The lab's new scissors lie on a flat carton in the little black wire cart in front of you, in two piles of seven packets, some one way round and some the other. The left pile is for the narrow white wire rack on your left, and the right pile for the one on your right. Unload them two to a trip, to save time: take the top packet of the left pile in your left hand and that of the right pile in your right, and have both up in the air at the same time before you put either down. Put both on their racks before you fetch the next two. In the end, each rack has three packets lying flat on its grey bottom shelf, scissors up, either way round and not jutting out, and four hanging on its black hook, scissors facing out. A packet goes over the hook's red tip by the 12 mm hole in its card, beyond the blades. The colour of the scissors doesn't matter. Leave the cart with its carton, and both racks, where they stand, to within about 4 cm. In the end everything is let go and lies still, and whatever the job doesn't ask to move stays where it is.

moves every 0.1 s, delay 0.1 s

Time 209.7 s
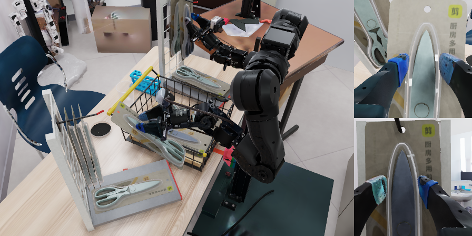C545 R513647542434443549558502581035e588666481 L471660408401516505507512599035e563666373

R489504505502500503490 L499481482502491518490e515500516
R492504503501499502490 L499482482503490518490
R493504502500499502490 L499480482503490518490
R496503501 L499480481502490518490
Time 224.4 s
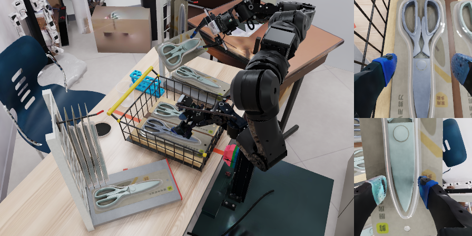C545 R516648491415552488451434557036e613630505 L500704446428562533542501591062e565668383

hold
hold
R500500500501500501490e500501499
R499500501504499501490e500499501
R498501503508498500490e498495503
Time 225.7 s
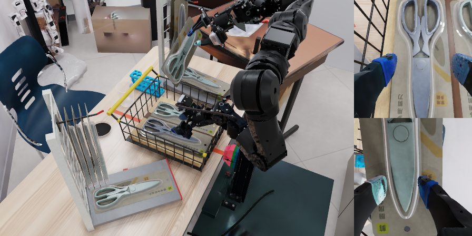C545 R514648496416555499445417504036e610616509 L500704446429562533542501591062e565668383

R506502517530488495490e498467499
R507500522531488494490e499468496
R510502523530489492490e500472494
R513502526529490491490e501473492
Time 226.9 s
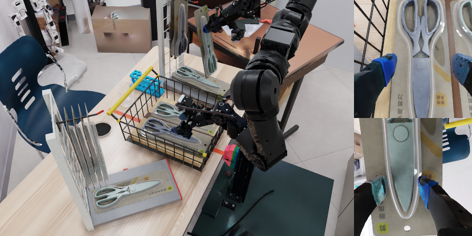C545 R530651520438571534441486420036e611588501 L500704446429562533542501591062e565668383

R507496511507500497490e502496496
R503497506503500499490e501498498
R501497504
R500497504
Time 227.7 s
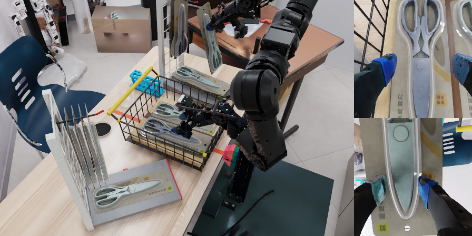C545 R533650523441571538442494419036e611586499 L500704446429562533542501591062e565668383

hold
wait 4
L500509499498500494500
L500517499495500488500
L499523499494500486500
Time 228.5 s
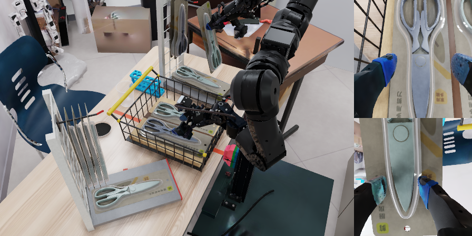C545 R533650523441571538442495419036e611586499 L501707445432567531542501591062e564668384

L498525500494500486500
L498522499496500491495
L497515500498500497495
Re496494498 L499508500500500499476
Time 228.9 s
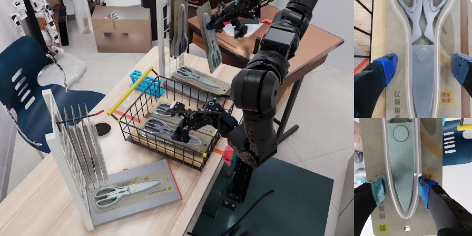C545 R533650523441571539442495419036e611586499 L501716445444579526543501590059e560670387

Re496494498 L499503500500500500479e493501496
R501501499 L499503497499499500465e493501495
R500501498 L500503497499500500475
L500500498499500500477
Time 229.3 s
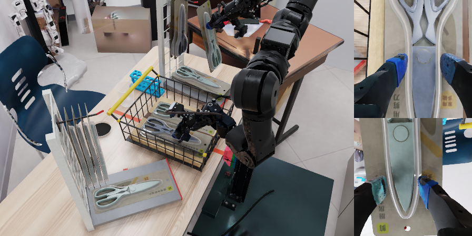C545 R533650524440570540441496419036e611585498 L500716446444578527543500591038e558670387

L500497498499500500477
R496497504 L500482498499500500477
R493494510 L501469498
R494493510 L498471501
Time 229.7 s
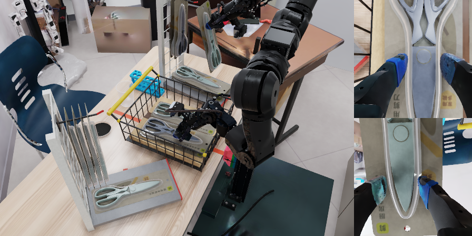C545 R532649524440570539442495419036e610585498 L501713445446580525543501591038e558670386

R495496507 L497470501
R495499504 L497466499
R494499505e493497502 L495457501
R496499504e494497501 L495469502502500502490
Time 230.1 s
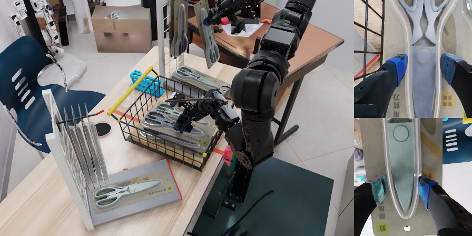C545 R530648527440570539441496419036e609585499 L501702444446581524542501591038e557671386

R497500503 L493477490502495501490
R497499504 L491480476501490500490
R497500503 L490481476501490501490
R497500503 L490491472500489500490e513498500
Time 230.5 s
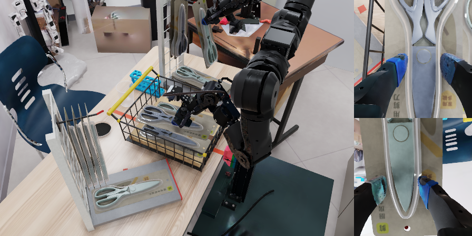C545 R529648528440570539441495419036e607585500 L499693440444580522536500593038e556671387

R497500503 L490499467500487499490e516497499
R496500503 L490502465500486500490
R495502504 L489501466500486500490
R495504504 L489501464500485499490
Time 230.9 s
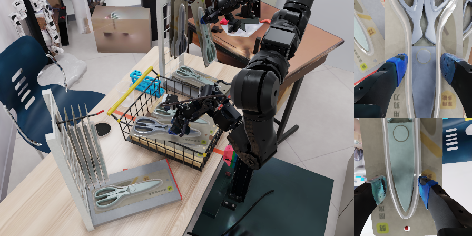C545 R527647529440570539442496419036e606585501 L496692428443581512520499598038e560670385

R495504504 L489500466499486500490
R494503505 L490501466499487500490e508498501
R494503506501501501490 L490502463500486499490e507498502
R495503505 L491501469500488500490
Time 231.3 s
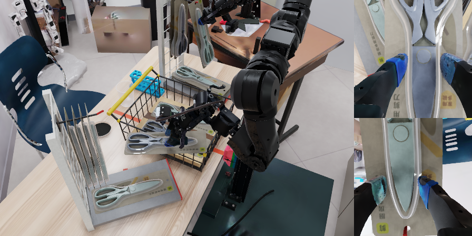C545 R525649530440570539442495419036e604586503 L492693415444583501501499600038e561669384

R493503506504501504490 L490501470499488500490
R490502508506500507490 L489502466499487499490
R493503505504500505490 L490501471499489499490
R493503505504501506490 L488502474500490499490
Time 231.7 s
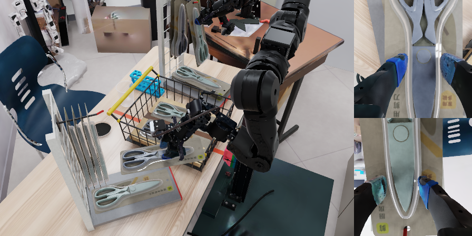C545 R522650533436564543441496419036e602589505 L489695403447584492484500599038e561669384

R490501508506501508490 L485505471500489498490e490503506
R489503508506500509490e492509508 L480511470499489496490e482504507
R489503509506500509490e491509507 L478514478501492494490
R490503508505501507490 L478518489502496495490
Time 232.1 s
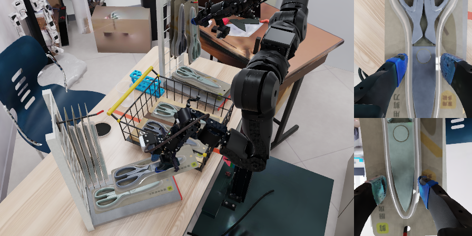C545 R518650536430553548441495419036e601593508 L483698394453587486471500596038e556670385

R491503507504501506490 L477518493
R493502506503500504490 L479518498499500502490
R496503505 L480517499498500504490
R498501503 L482516498497500506490
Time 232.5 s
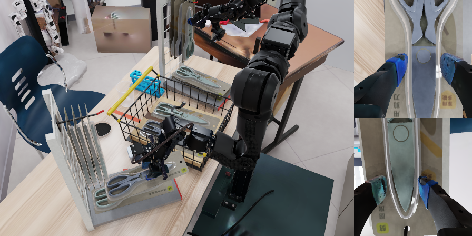C545 R515651538427546550441495419036e598596510 L475706392456588486469500595038e550671387

L484514500497500507490
L487514501498500506490
Re495495499 L488511502499500505490
Re495494499 L492506501499500504490
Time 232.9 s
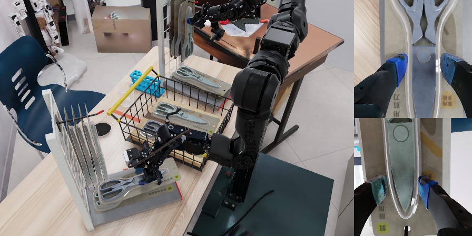C545 R515651538426545550441494419036e598596510 L470712392449584482469501595038e549672389

L492504500498500504490
L492504500498500504490
L492504501499500504490
L493504501499500504490
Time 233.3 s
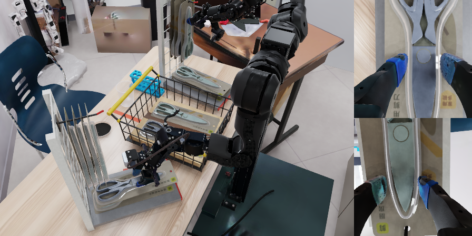C545 R515651538426545550442494419036e597595510 L467715392446582481468501595038e548672390

L493504501499500504490
L494502500
L495501500
L494500500499500503490
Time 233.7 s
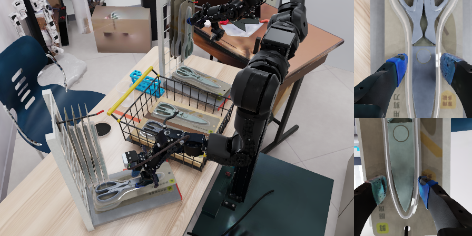C545 R515651538426545550441494419036e597595510 L466717392444580481469501595038e548672391

L495499500499500503490e498500496
Re496496499 L497498500e499500495
Re496496499 L497497499
L498497497
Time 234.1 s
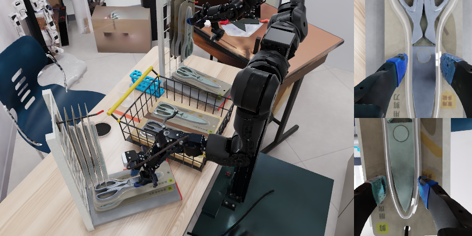C545 R515651538426545550441494419036e596594510 L465717393443580481469500595038e547672390

L498498497
L498498498
L499499498
hold
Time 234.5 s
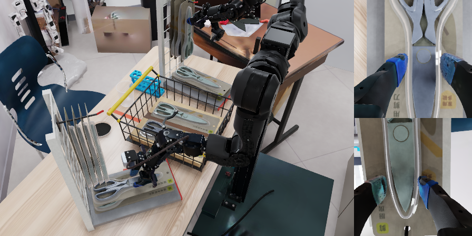C545 R515651538426545550441495419036e596594510 L465717393442579481469500595038e547672390

hold
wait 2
R500501499501500500514 L499508499501500500490
R500501499501500500513 L499516498502500501490
R500501499500500500525 L501518499
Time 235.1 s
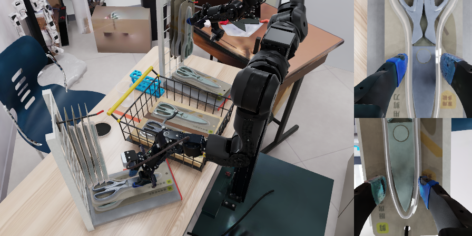C545 R515651538426544551441495419042e596594510 L464718393440578481469499595038e547672390

R501500499500500500515 L502514499
R509500493500500500508 L500507501500500499514
R517500488 L500503502501499499511
R519499486 L499500502501500500523
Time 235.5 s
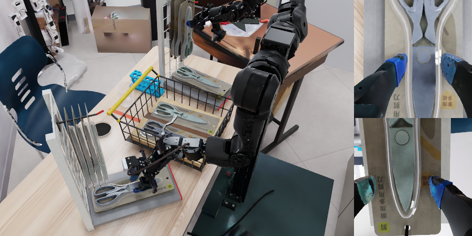C545 R517652537427545551441496419061e597593509 L464722392441578481469500595043e547672390

R517498487 L501500502501500499514
R515497488e507490492 L504486504501500499508
R513498489e504488492 L507472506
R509499492 L505475505500501500500e505499491
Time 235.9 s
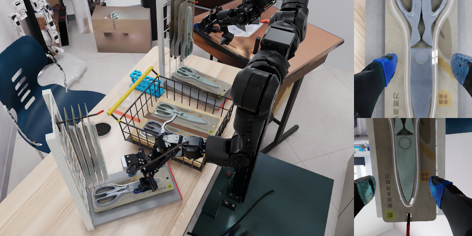C545 R524652532427545551441495419061e602591507 L464718392440578481469499595061e547672390

R507499494 L509480513500506499500e507499491
R506498494 L515479518500509498500
R507499494 L517474523500510499500
R504499495 L511484515501506499500
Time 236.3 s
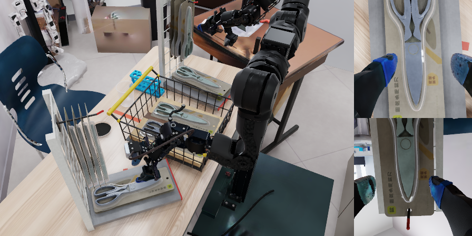C545 R527652530427545551441495419061e602589505 L467708397439578485476500597061e550671387

R504499496 L512487518501508499500
R504498496 L517486523500511498500
R505499495 L520481529500513499500
R503499496 L513488518500508499500
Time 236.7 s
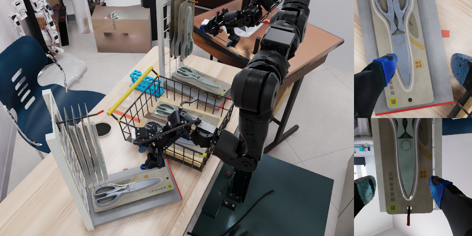C545 R529652529427545551441495419061e603587504 L472700404437578493488500599061e552671385

R503499497 L514491520500508499500
R504499497 L519490525499511498500
R503499496 L517491524500510498500
R502499496 L518493525500510498500
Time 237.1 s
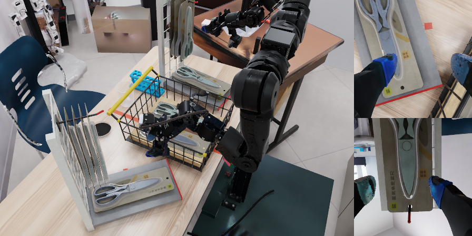C545 R530652528427545551441495419061e603586503 L477695412436577500501501600061e554671385

R502498497 L521494529500512498500
R501498498 L517497523501509498500
L516499521500508498500
L519500526499511498500
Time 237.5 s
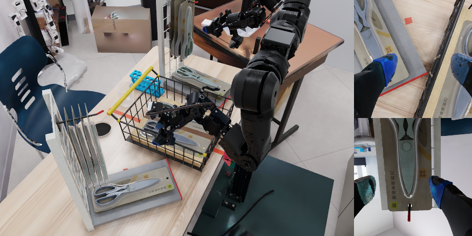C545 R531652527427545551441495419061e604586503 L483692421436577507514502599061e555671385

L523503533500513497500
L522506529500511498500
L520509526500509498500e500500499
L518511524499508498500e498500499
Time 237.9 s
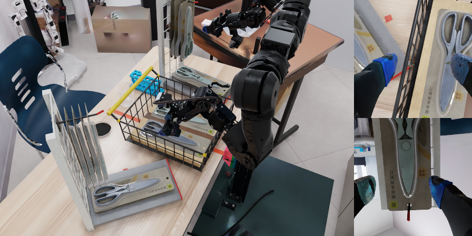C545 R531651527427545551441495419061e604586503 L490692432439577517529502596061e557671387

L514512520499507499500
L512513518499506499500
L511515515499504498500
L510515513500503498500
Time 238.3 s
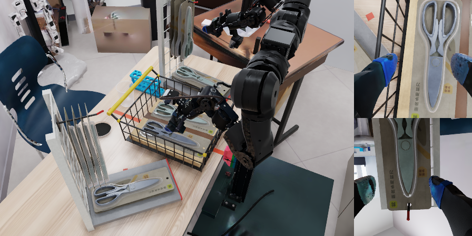C545 R531651527426545551441495419061e604586503 L495696440441578521537503593061e557671386

L506510508
L506510506
L506511505e497500498
L507511505e497500498
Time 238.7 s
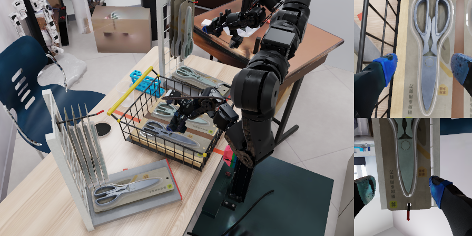C545 R531651527426545551441495419061e604586503 L497700443441577522539503592061e557671387

L504509504499502499500
L503508504
L503507503
L503507503
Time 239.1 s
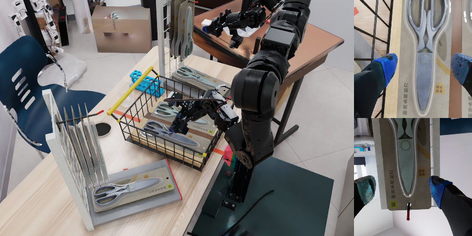C545 R531651527426545551441495419061e604586503 L498703444442578523540503592061e557671387

L503507503
L503506502
L503503502
L502502502
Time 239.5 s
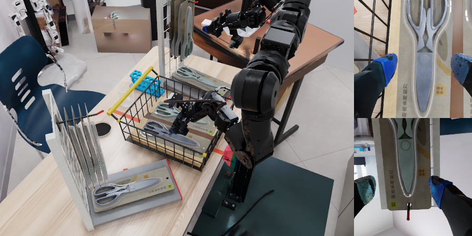C545 R531651527426545551441495419061e604586503 L498704444441578523540504591061e557671387

L502502501
L502502501
L502501501
L502501501
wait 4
L501515501
L502529501
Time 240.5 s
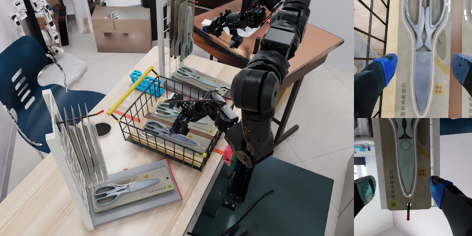C545 R531651527426545551441495419061e604586503 L499706445442578523540503591061e557671387

L502534500
L502532498499500499500
L501524498500500499495
L500517498500500499495
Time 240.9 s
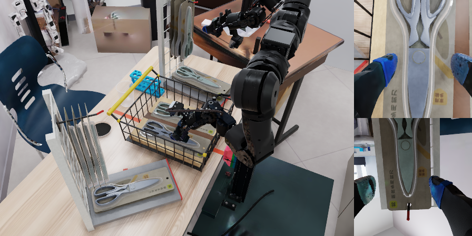C545 R531651527426545551441495419061e604586503 L500717446443578524541502591060e558671388

L499508499500500500477
L499503499500500500480
L500503497499500500466
L501503498499500499475
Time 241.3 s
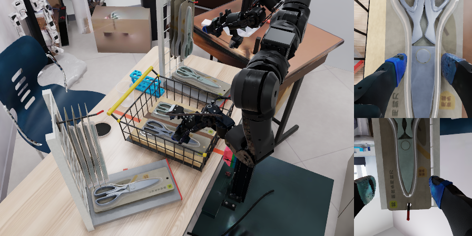C545 R531651527426545551441495419061e604586503 L499719446442578524541502591039e558671388

L501500498499500499477
L501497498499500499477
L501481499500500499477
L500465500
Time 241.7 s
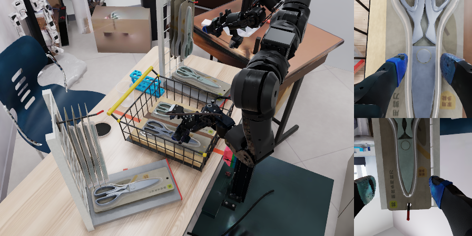C545 R531651527426545551441495419061e604586503 L500719445444580523541502591038e558671388

L497448501
L496440502501500503490
L493443493502496502490
L489448485503492502490
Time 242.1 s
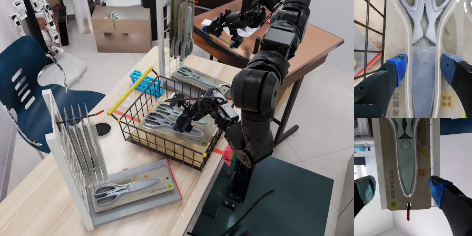C545 R531651527426545551441495419061e604586503 L501702444446581521540503592038e557671387

L488469474502488501490
L485486468502485501490e511498502
L488497470500487500490e513498502
L490500469500487499490
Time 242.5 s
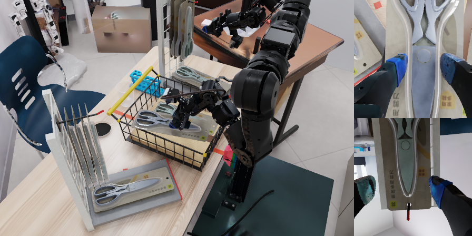C545 R531651527426545551441495419061e604586503 L497692434443581514525501597038e557671388

L488499466500486499490
L489499469500487499490
L490499468500487499490e506499503
L489499465500485499490e505499504
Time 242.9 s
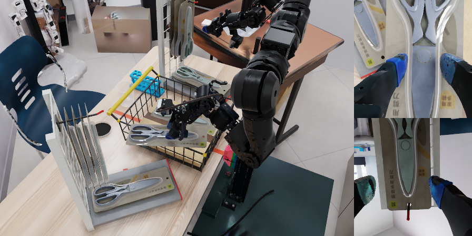C545 R531651527426545551441495419061e604586503 L493692423444583504508501600038e559670388

L491499470500487499490
L490500472500488499490
L488501468500486499490
L489499473499489501490
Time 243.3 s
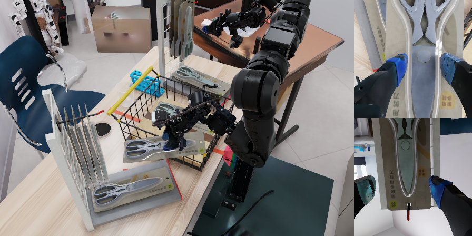C545 R531651527426545551441495419061e604586503 L490694411448586495491501600038e560670388

L487500474499490500490e495501505
L485502471499488499490e492502507
L480505467499487500490
L480508472500489500490
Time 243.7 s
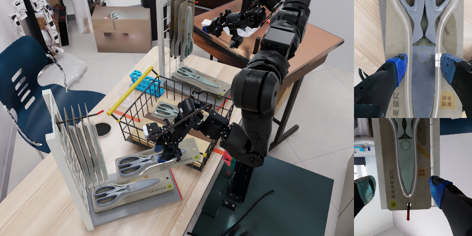C545 R531651527426545551441495419061e604586503 L485695400452586486474502597038e557671389

L478511478499493500490
L476513484499496501490
L477514491499498502490
L478514494498499504490
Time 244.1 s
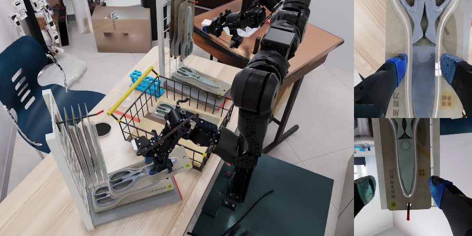C545 R531651527426545551441495419061e604586503 L478701393455587482467502594038e552671389

L480513497498500505490
L482512497498500505490
L484511498498499505490
L485509498498499506490
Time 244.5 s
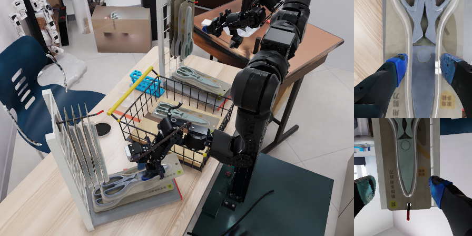C545 R531651527426545551441495419061e604586503 L472708393451585481467503594038e549672390

L489504499498500504490
L492503500499500504490
L490502500499500505490
L491503500499500504490
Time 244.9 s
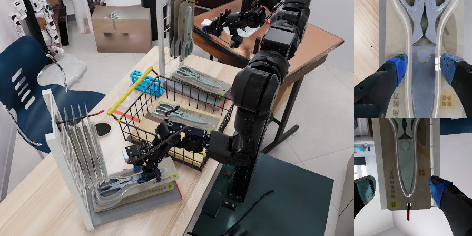C545 R531651527426545551441495419061e604586503 L468711392447582479467503594038e548672391

L492502499499500504490
L492502500499499504490
L493500499499499503490
L493499500499500503490
